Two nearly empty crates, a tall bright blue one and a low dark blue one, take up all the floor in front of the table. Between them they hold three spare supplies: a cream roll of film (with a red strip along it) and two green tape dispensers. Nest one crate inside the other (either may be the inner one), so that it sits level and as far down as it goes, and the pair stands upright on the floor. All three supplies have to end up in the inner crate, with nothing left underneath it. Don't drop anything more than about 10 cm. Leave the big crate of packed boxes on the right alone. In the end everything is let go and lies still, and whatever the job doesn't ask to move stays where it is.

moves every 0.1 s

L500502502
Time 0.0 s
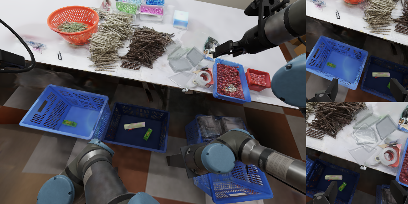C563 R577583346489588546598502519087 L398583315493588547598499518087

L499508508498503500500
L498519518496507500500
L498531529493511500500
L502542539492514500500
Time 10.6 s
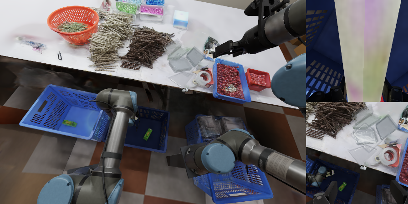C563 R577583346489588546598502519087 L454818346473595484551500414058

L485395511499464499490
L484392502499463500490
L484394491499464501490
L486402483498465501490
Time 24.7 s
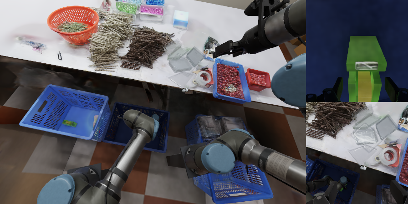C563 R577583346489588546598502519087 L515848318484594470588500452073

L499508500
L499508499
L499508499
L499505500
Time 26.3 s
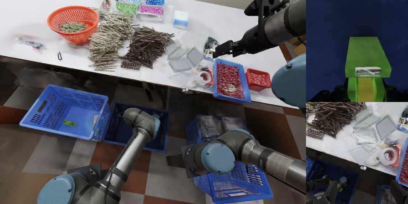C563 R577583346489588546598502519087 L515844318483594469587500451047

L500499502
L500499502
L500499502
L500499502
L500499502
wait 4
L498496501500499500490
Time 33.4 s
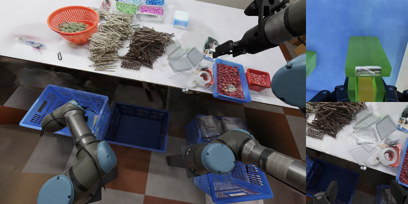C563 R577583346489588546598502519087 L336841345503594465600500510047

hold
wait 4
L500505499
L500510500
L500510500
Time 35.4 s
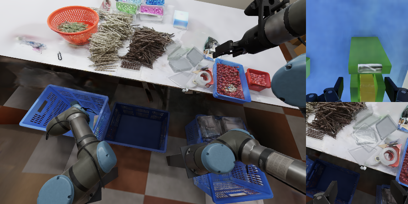C563 R577583346489588546598502519087 L336848345503594466600500510072

L500494501
L501490499
L499485501
L499482501
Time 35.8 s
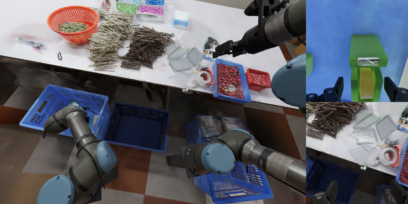C563 R577583346489588546598502519087 L336844344503594466600500510071

L500482501
L500488501
L500495501
hold
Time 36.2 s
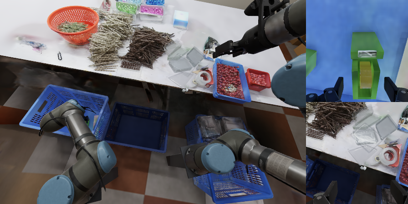C563 R577583346489588546598502519087 L336841345503594466600500510071

hold
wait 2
L494492505501500499500
L477469519506502497500
L451436536511505494500
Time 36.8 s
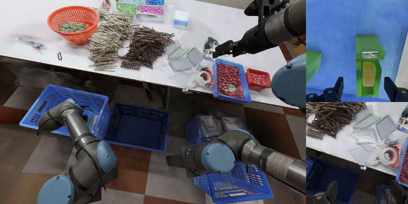C563 R577583346489588546598502519087 L332835348505595469600498508071

L428402548517508493500
L415376550521509493500
L443413531515506496500
L442405525515507497500
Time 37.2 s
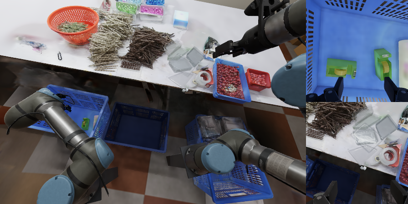C563 R577583346489588546598502519087 L308800363510599489599490498071

L442396520516509499500
L448406517515508499500
L457416511513507500500
L466428506511507501500
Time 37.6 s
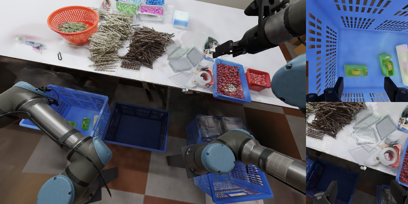C563 R577583346489588546598502519087 L291768368511599506599490486071

L465424504511506501500
L484464501506503501500
L495491500
hold
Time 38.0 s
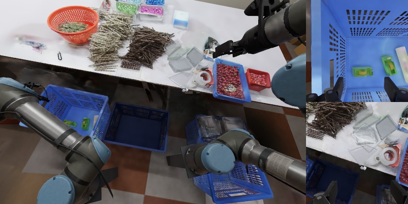C563 R577583346489588546598502519087 L285754369510599512598492481071

L498498500
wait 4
L471498479
L422497437500500501500
L403498417
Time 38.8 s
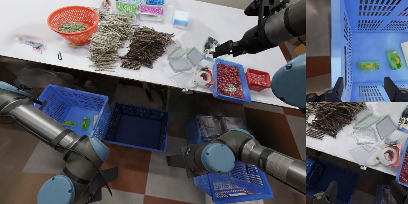C563 R577583346489588546598502519087 L268752357509599513598493481071

L438502442
L483503481
L502503499
L502503500
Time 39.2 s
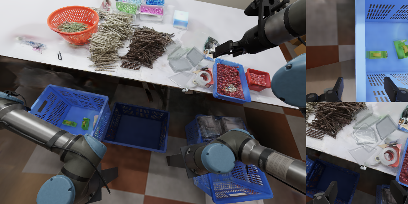C563 R577583346489588546598502519087 L258753347509599513598493481071

L501502500
L501502500
L501502500
L502502500
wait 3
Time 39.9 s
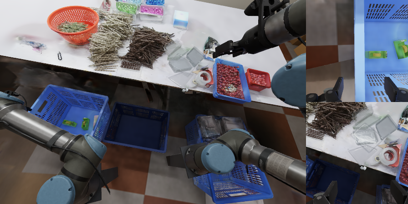C563 R577583346489588546598502519087 L259753347509599513598493481071

hold
R495503504
R481510513497501502500
R459523527494503504500
R436538538490505506500
R416552542488506506500
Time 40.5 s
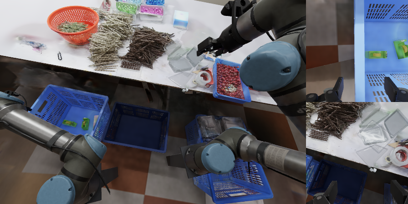C563 R561592356487591540599508514087 L259753347509599513598493481071

R401567539485507505500
R390581531484509504500
R385592520483510503500
R385601506483511501500
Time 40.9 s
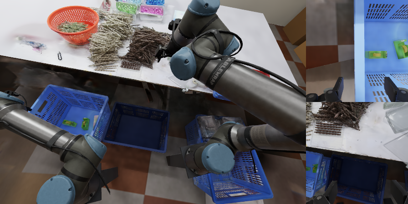C563 R522622366486596522599514501087 L259753347509599513598493481071

R392606491484510499500
R403604480486510498500
R419597472488509497500
R437586469489508496500
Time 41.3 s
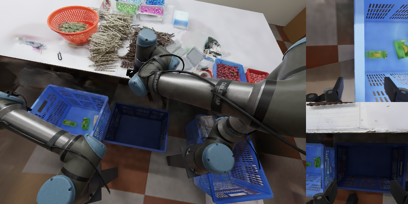C563 R488658359490599507599511487087 L259753347509599513598493481071

R455567472492506496500
R473542482495504498500
R488518492
R497505498
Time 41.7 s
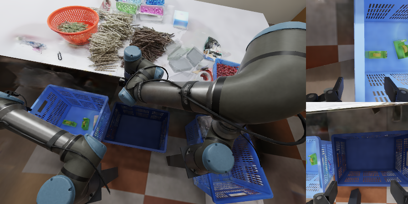C563 R479673353493600501598507482087 L259753347509599513598493481071

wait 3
R495502501
R481509505
R461519511
R441532515
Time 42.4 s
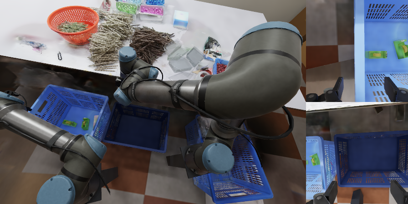C563 R470677355493600501598507482087 L259753347509599513598493481071

R426545516
R417559514
R412572511
R412584505
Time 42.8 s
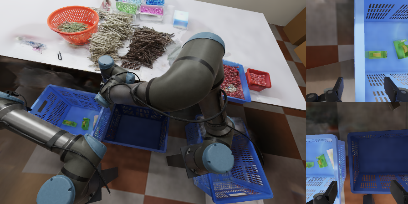C563 R445695359493600501598507482087 L259753347509599513598493481071

R416592499
R425597493
R436597488
R449591485
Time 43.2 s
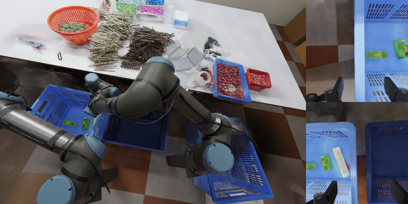C563 R414733357493600501598507482087 L259753347509599513598493481071

R461579484
R474562487
R484539491
R494517496
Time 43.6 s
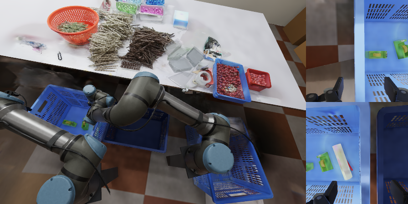C563 R405752352493600501598507482087 L259753347509599513598493481071

R498505499
hold
hold
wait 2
R500506500500500500460 L500506501500500500472
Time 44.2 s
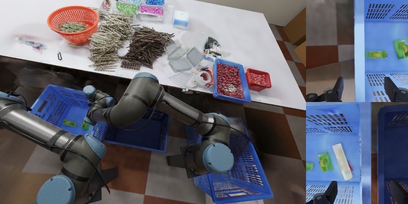C563 R405754352493600501598507482087 L259753347509599513598493481071

R499512500500500500460 L501512502500500500472
R499511500500500500460 L501512502500500500473
R499511500500500500475 L503513501500500500489
R499512500500500500492 L502514501
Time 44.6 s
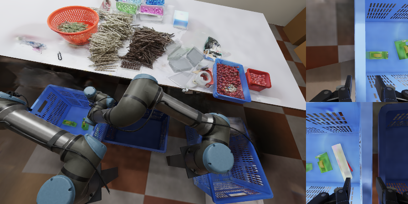C563 R404757352493600501598507482045 L259756348509599513598493481044

R499511500 L502513501
R499511500 L502514501
R499512500 L502515501
R499511500 L502514501
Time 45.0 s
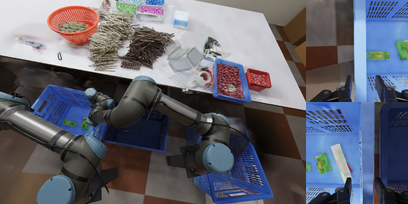C563 R404762352493600501598507482043 L259761348509599513598493481044

R499511500 L502513501
R499513500 L503514502
R499512500 L503513502
R499511500 L502514502
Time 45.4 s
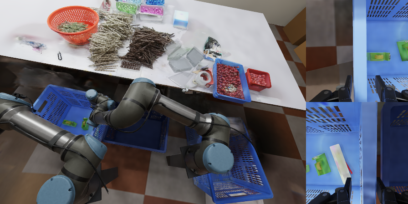C563 R404766352493600501598507482043 L260765349509599513598493481044

R499512500 L502515501
R499511499 L502514501
R500509499 L502511501
R500507500 L502509501
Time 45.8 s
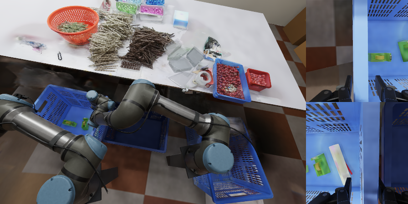C563 R403769352493600501598507482043 L260768349509599513598494481044

R500507500 L502509500
R499505500 L502507500
R500502500 L501505500
R500500500 L501503500
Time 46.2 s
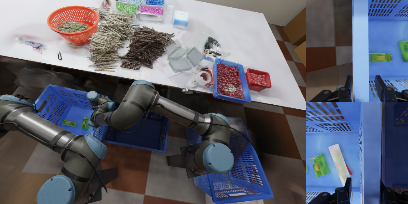C563 R403771352493600501598507482043 L260770350509599513598494481044

R500498500500500500460 L501501499499500500460
R500498500500500500460 L501500499499500500460
R500496500500500500460 L501499500500500500460
R500496500500500500476 L501498500500500500474
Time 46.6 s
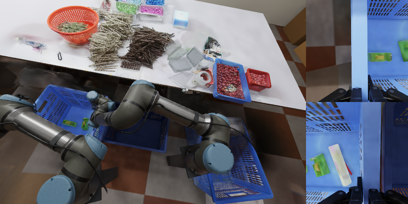C563 R404771352493600501598507482006 L261770349509599512598493481008

R500495500500500500493 L500496501500500500490
R499494501500501500495 L499495500500500500494
R498491501501500500495 L498492501500500500494
R497489501501500500495 L497489501501500500494
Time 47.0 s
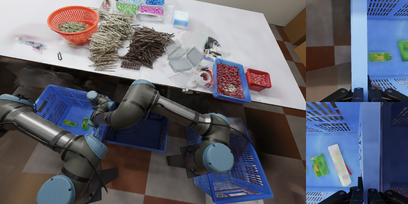C563 R404770352494600501598506481005 L262769349510599512598493481005

R497486501 L497486501
R497484500 L497484501
R497481500 L497481501
R497480501 L497480501
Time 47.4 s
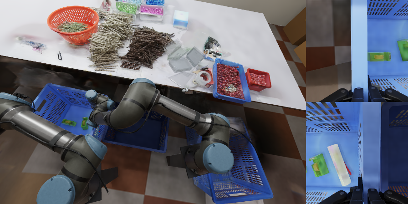C563 R404765352494600501598506481005 L262765349510599512598492481005

R497479501 L497479500
R497479501 L497480500
R497485501 L497486500
R497491501 L497492501
